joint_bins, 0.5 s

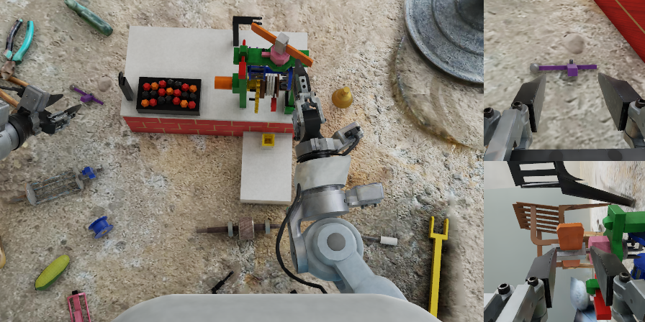R joints -81 72 0 111 97 25 -6, 477 -81 381, 99 15 1, 1 0 -100, 32. L joints 17 -38 74 -49 -80 -16 22, 544 390 74, 62 -38 -69, -50 -87 4, 49. Camera 104 12 1201, 26 0 -97, -1 -100 0

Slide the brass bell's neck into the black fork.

118 125 128 134 127 130 124 84 128 128 128 128 128 128 128 125
